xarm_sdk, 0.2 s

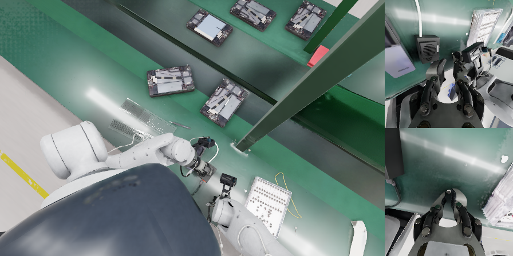R 291 -102 13, 13 11 -98, 64 -77 0, 11. L 293 31 122, 31 -53 -79, 40 -68 62, 16. Camera 199 14 1029, 14 24 -96, 85 -52 0
right.set_servo_cartesian([291.2, -101.7, 12.6, -179.8, -10.1, 39.8])
right.set_gripper_position(77)
left.set_servo_cartesian([292.7, 31.0, 121.7, 141.9, 0.1, 30.4])
left.set_gripper_position(111)

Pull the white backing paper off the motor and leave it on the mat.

right.set_servo_cartesian([291.1, -101.7, 21.1, -179.8, -10.2, 39.8])
right.set_gripper_position(158)
left.set_servo_cartesian([292.8, 31.1, 121.7, 141.8, 0.2, 30.5])
left.set_gripper_position(117)
